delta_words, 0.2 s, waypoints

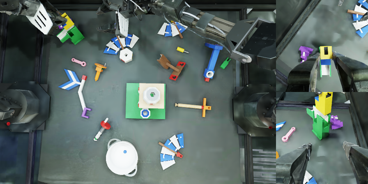R -151 581 314, -93 38 -2, -4 -4 100, 52. L -268 538 303, 39 86 32, 62 0 -78, 20. Camera 694, -2 100 9, 100 2 0

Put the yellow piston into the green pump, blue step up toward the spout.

R right 0 tipaway 0 open 1 L left 2 down 5 near 2 tipnear 1 close 20
